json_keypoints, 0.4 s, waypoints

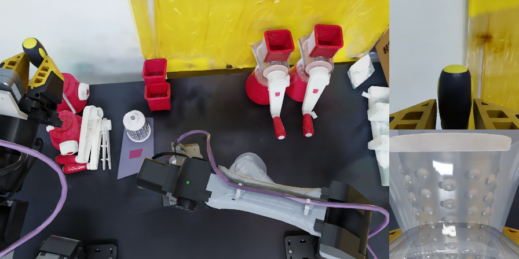R 146 22 123, 15 3 -99, 7 -100 -2, 73. L 287 240 490, 96 -23 14, -23 -97 0, 27. Camera 9 15 969, 32 -1 -95, -4 -100 0
{"right": {"points": [127.9, 18.9, 242.0, 142.8, 68.4, 124.1, 149.0, -24.5, 122.6]}, "left": {"points": [171.7, 267.8, 473.3, 281.7, 216.8, 489.5, 292.8, 262.9, 489.6]}}

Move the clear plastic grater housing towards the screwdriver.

{"right": {"points": [119.8, 19.4, 226.7, 142.9, 47.8, 109.5, 143.1, -4.9, 108.5]}, "left": {"points": [171.7, 267.8, 473.3, 284.9, 230.1, 489.6, 289.6, 249.6, 489.7]}}
